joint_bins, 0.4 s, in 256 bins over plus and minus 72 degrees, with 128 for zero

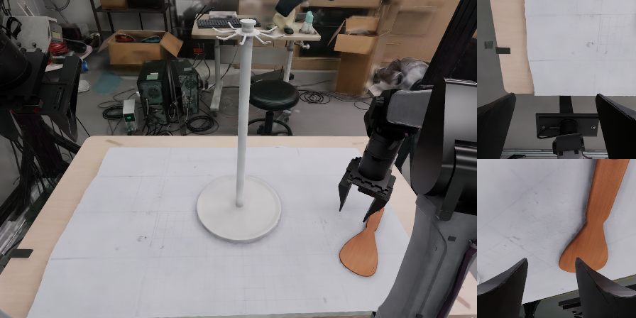R joints -15 112 84 -63 0 21, 317 -302 55, -2 1 -100, -59 -81 0, 50. L joints 10 86 109 -87 5 9, 277 269 295, 45 -1 -89, 0 -100 1, 86. Camera -91 -6 548, 77 -5 -64, -4 -100 3

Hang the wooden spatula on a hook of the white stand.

117 135 137 127 128 119 170 128 128 128 128 128 128 254
